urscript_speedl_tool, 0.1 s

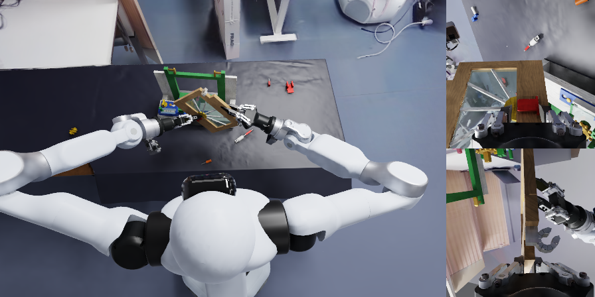R -8 845 464, -93 -20 32, -30 -12 -95, 12. L -117 945 468, 70 55 46, -66 74 13, 43. Camera 1167, -1 94 34, 100 1 0

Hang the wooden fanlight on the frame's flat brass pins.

speedl(in_tool([0.000, 0.000, 0.000, 0.00, 0.00, 0.00]), a=5) # right
rq_move(255) # right
speedl(in_tool([0.000, 0.000, 0.000, 0.00, 0.00, 0.00]), a=5) # left
rq_move(124) # left
